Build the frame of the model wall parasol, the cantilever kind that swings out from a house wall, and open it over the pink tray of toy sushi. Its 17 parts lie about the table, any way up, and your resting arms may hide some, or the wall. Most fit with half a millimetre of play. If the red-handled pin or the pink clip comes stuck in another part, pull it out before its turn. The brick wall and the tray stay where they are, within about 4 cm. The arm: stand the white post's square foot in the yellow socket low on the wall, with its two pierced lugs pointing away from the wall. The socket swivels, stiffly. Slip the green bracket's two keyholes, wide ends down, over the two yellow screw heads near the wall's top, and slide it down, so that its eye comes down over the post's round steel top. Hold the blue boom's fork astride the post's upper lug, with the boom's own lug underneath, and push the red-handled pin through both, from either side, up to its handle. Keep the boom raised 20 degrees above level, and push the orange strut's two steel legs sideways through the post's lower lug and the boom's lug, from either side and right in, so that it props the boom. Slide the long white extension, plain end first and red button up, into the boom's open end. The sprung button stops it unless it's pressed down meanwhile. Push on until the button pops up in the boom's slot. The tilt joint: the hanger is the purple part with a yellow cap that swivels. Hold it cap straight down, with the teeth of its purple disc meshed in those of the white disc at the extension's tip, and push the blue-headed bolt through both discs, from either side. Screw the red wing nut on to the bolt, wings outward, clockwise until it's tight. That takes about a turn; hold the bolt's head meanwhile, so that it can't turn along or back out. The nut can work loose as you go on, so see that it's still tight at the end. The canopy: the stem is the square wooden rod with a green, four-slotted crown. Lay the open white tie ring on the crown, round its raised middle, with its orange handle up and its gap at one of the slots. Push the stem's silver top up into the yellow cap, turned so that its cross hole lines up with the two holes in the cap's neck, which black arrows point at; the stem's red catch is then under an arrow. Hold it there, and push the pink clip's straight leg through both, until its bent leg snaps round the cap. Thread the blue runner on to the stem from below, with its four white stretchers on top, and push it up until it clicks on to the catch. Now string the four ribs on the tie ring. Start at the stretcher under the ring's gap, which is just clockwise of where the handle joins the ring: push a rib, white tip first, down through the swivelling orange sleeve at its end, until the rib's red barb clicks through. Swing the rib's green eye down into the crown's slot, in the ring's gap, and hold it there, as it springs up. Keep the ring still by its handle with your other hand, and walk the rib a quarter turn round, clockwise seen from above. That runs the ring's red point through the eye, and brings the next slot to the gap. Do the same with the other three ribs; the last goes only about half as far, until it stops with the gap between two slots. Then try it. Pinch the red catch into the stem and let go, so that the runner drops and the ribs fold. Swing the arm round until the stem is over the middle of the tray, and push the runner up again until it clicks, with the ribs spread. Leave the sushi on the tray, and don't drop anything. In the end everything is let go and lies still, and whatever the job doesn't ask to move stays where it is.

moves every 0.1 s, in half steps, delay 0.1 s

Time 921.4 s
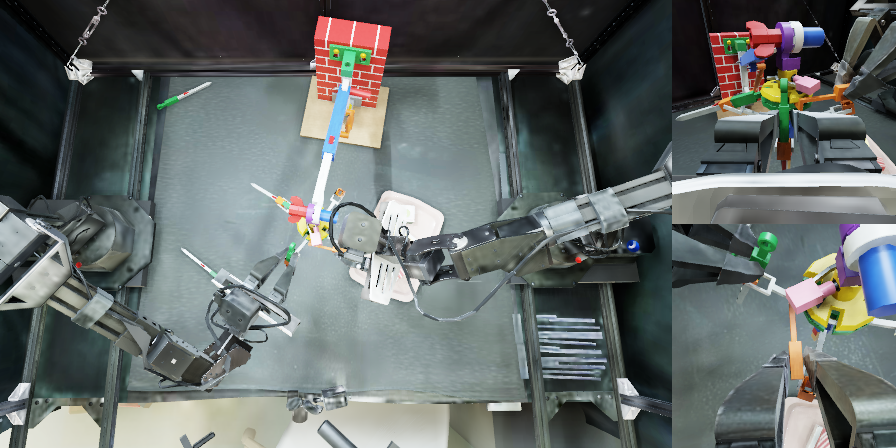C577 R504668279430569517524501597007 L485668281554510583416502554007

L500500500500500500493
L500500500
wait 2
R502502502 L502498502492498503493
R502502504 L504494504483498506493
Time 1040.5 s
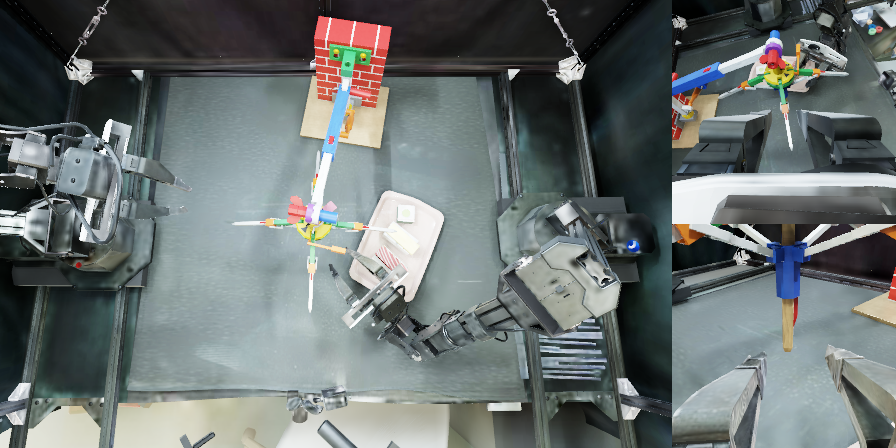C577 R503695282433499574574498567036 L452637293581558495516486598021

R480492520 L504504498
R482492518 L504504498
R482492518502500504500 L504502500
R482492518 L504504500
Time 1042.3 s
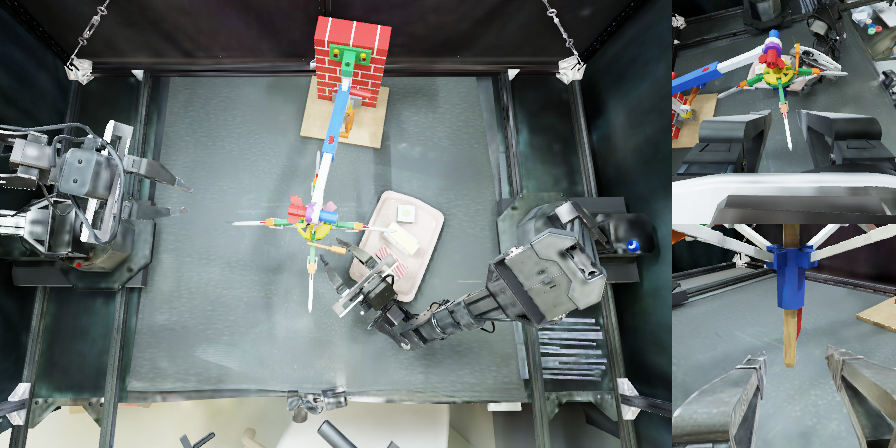C577 R500695286433498574574497567036 L452637293581559494517487598021

R496490504
R496492504
R496492504
R496492504
R496490502
R496492502
R494490503
R494490501
R496490504
R496490502
R496490502
R496492504
R493492507
R489490513
R488488515
R488488515498500504500
R486486515
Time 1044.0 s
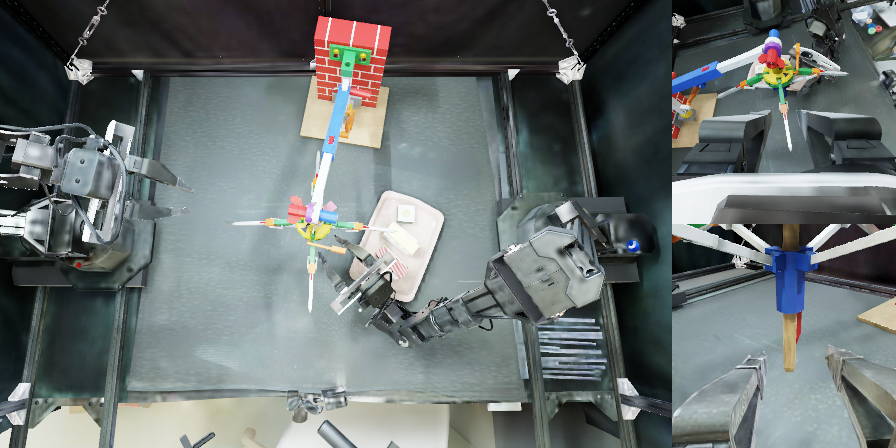C577 R499695287433498574574497567036 L452637293581559494516487598021

R487484513497500506500
R486482515497500508500
R484482514497500508500
R487482513499500506500
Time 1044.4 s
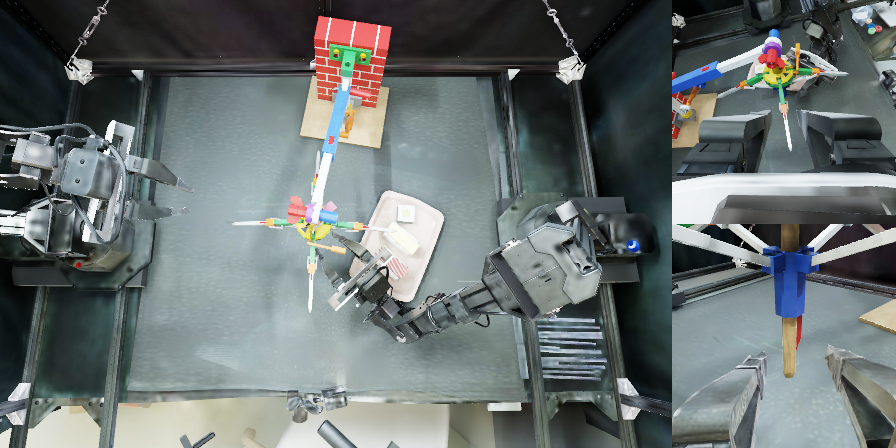C577 R497695289432498574574498568036 L452637293581559494516487598021

R487482513497500506500
R484482514497500508500
R484480514497500508500
R487484513499502506500
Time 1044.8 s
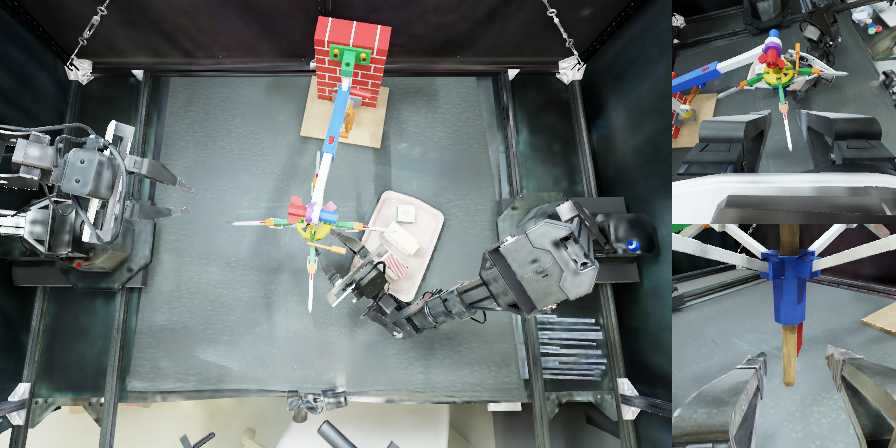C577 R496695291432498573573498568036 L452637293581559494516487598021

R487490513
R485492512500500502500
R489496511
R489496511
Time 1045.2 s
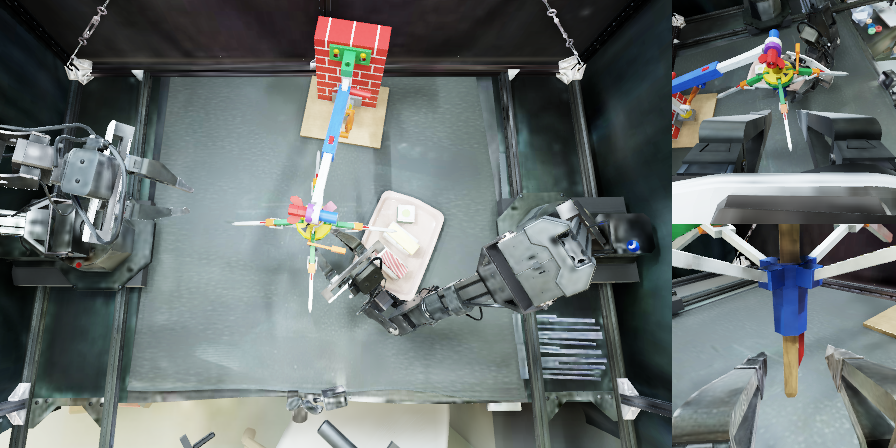C577 R494695293432498574574499568036 L452637293581559494516487598021

R486494515
R484494514
R489498509
R496502500
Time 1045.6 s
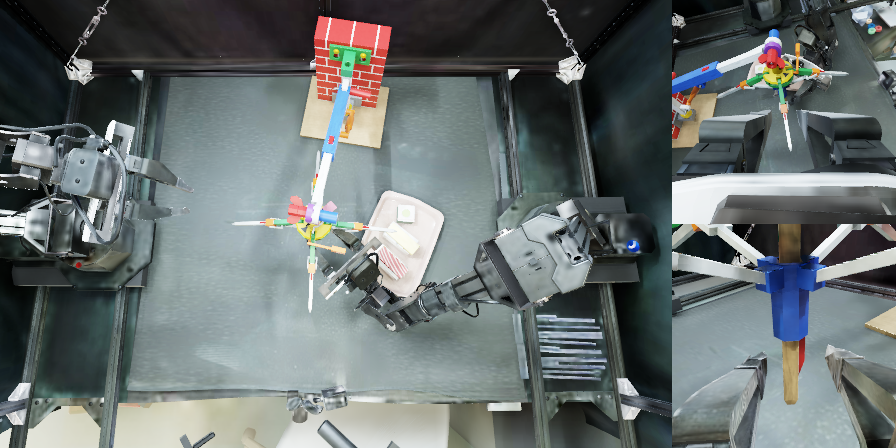C577 R493695295432498574574499568036 L452637293581559494516487598021

R498500496
R498496498
R496492498
R496490496
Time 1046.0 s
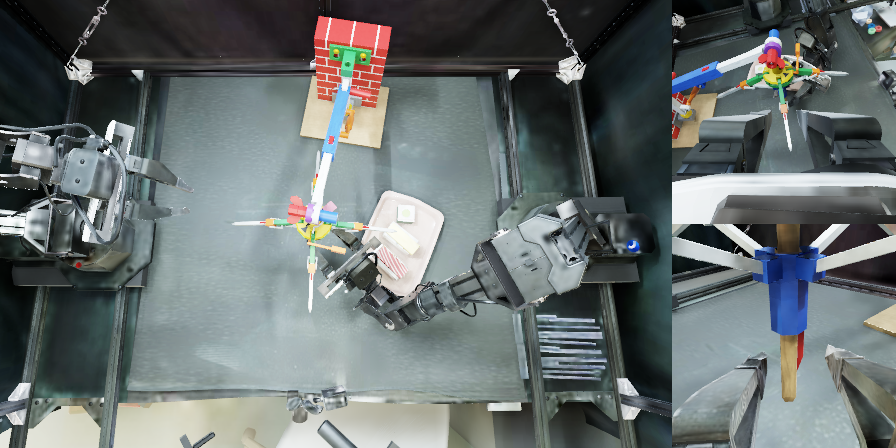C577 R493696295433498574574498567036 L452637293581559494516487598021

R496492496
R496492498
R496494496
R498494498
R498494498
R498496498
R498496498
R496494498
R498496498
R498496498
R498494496
R498494496
R498494498
R498496498
R498496498
R498496498
R498494500
R498496498
R498494498
R498496498
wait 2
R500494500
R502494504
R503490506
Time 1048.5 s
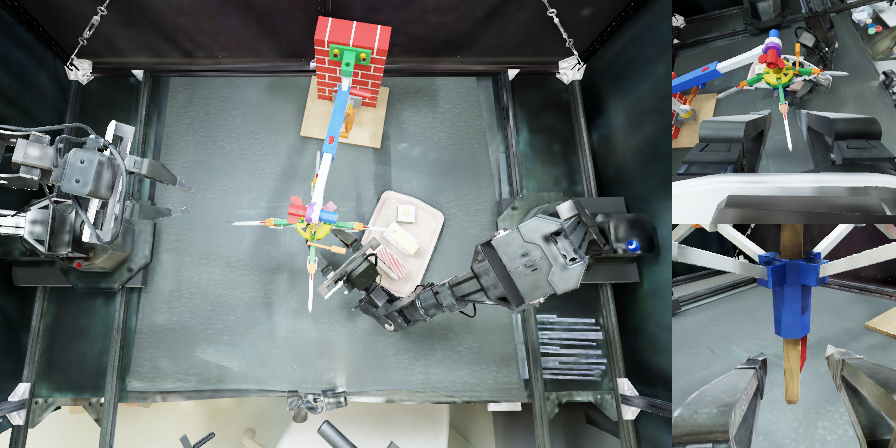C577 R493696294433498574574499567036 L452637293581559494516487598021

R501484506
R503486508
R503488506
R502496502
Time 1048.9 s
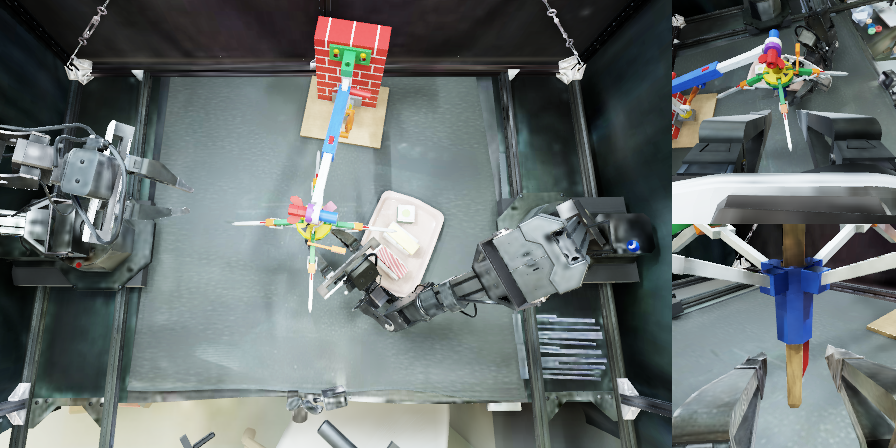C577 R492695294432497574574500568036 L452637293581559494516487598021

R500502502
R502506502
R502506500
R500504500
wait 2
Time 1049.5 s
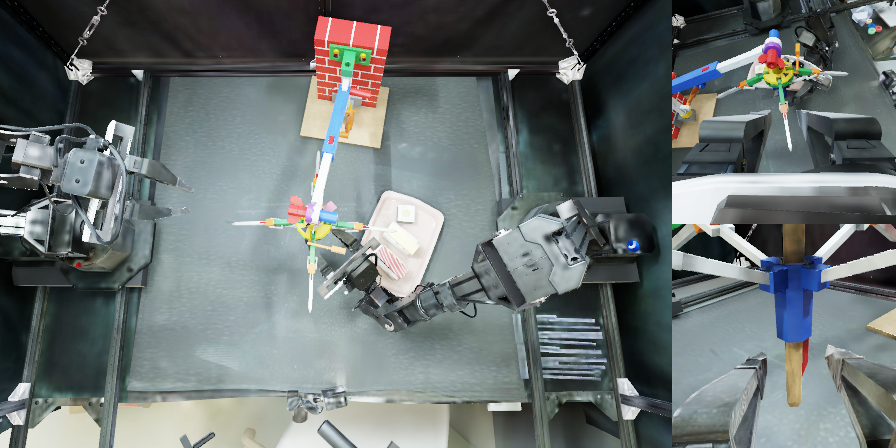C577 R492695294432497574574500568037 L452637293581559494516487598021

R502504502
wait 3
R500502502500500500463
R502504502500500498463
R500500502500500500477
R500500500500498500491
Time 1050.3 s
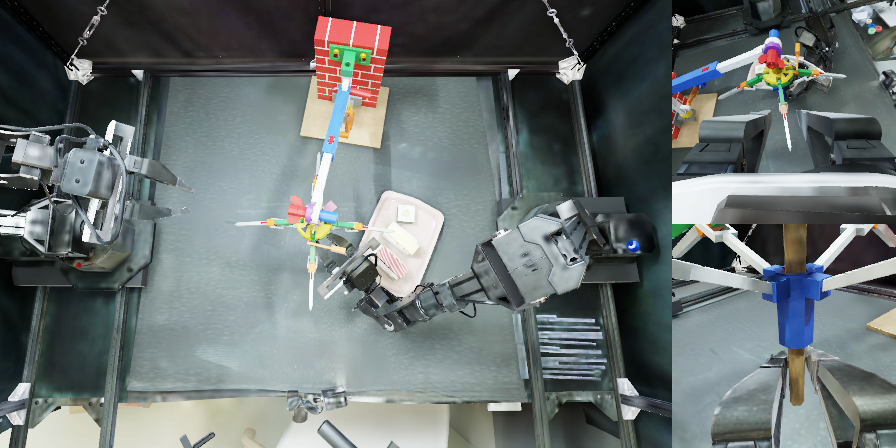C577 R492695294432497574574499568010 L452637293581559494516487598021

R502502502500500500491
R502500502500500500491
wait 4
R502500502500500500514
R502502502500500498508
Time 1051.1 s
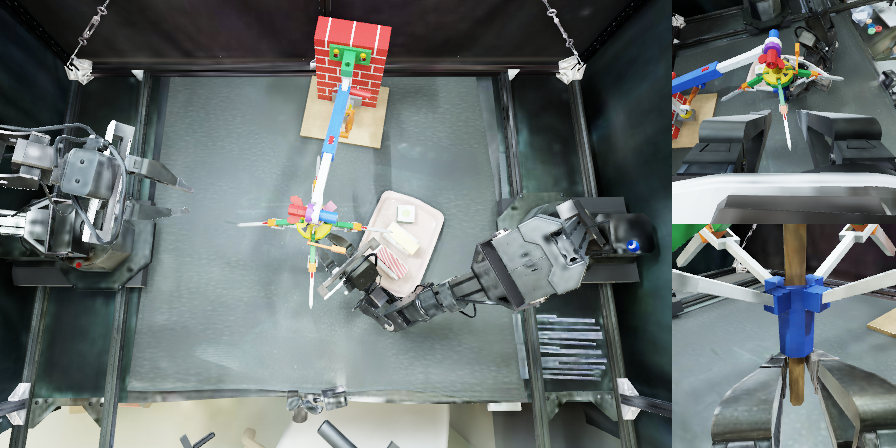C577 R492695294432497574574500568011 L452637293581559494517487598021

R500502502500500498505
hold
hold
hold
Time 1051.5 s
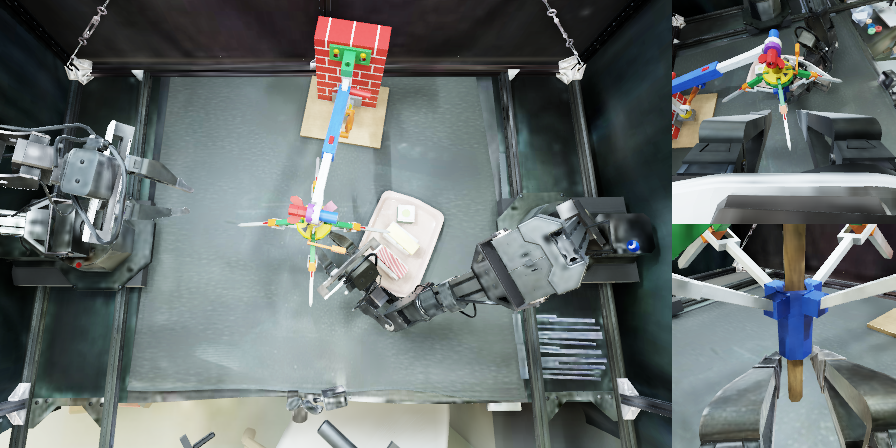C577 R492696294432498573573500568017 L452637293581559494517487598021

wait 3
R509506489
R516514478
R523512472
R523508470
R525506473500498500504
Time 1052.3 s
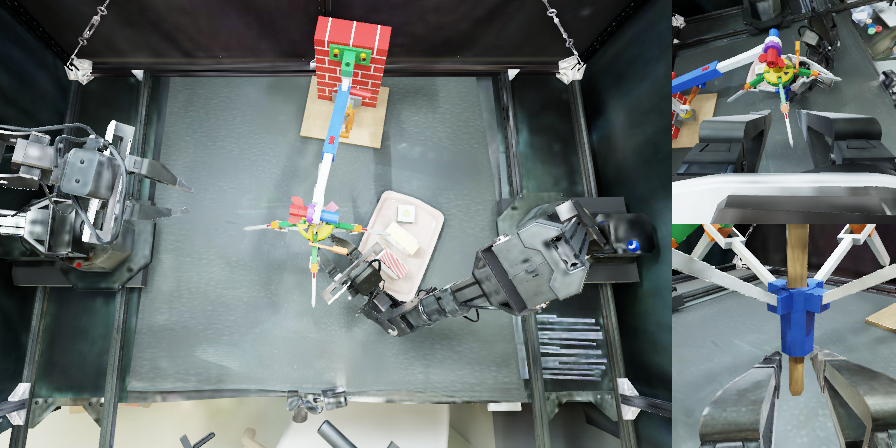C577 R495697291432498573573499568017 L452637293581559494517487598021

R525504474
R518502484
R516500486500500502513
R515500488500502502513
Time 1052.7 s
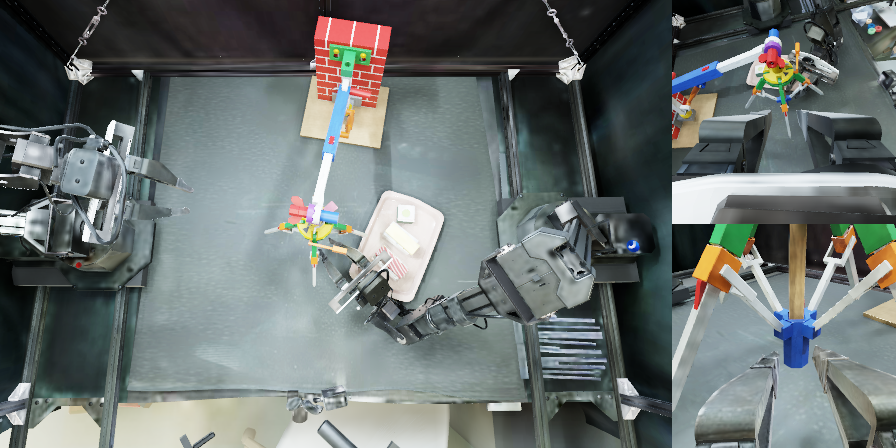C577 R498698287431498573573498569025 L452637293581559494517487598021

R516500486498502502508
R511500487
R511500489498500502511
R513500489500500502510
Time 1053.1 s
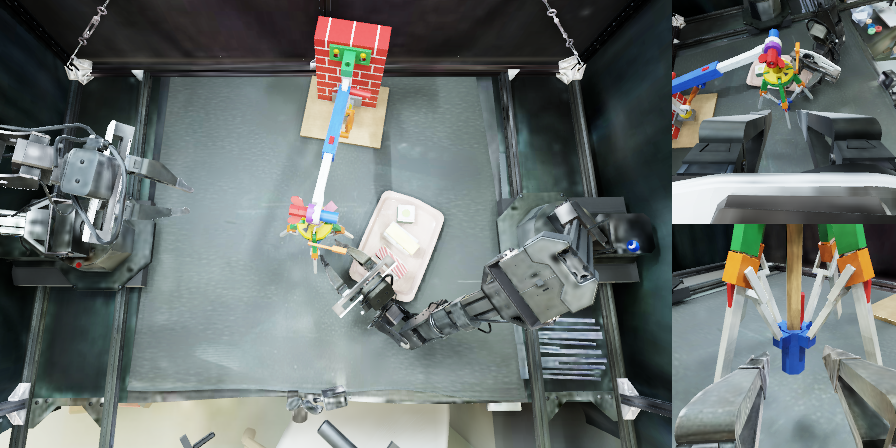C577 R500698286432498573573498568037 L452637293581559494517487598021

R514498485500500502506
R514498485
R509500491
R506500497
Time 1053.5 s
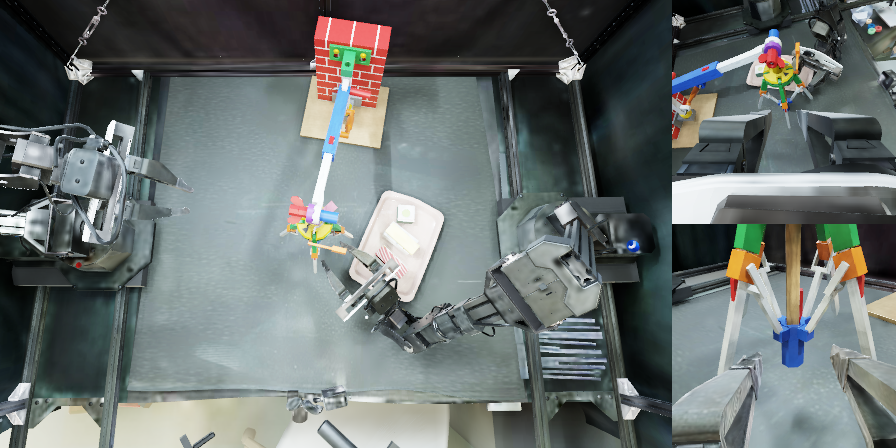C577 R501698284432497573573498568043 L452637293581559494517487598021

hold
R504500500
hold
R502498498
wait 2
